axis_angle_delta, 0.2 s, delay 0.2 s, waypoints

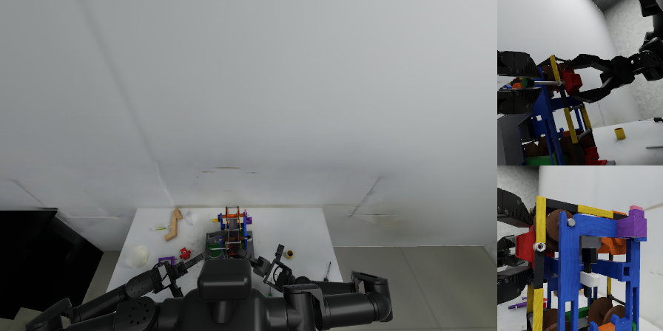R 268 -13 238, 48 88 0, 1 0 -100, 60. L 266 98 234, 47 -87 15, 33 1 -94, 15. Camera -91 -56 1232, 67 -3 -74, -2 -100 2

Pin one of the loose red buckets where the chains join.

right position: 0.0 0.0 0.0; rotation: -0.32 0.20 0.93 0.1; gripper: 2.0
left position: 0.0 -0.8 0.0; rotation: 0.24 -0.31 0.92 0.3; gripper: 0.0
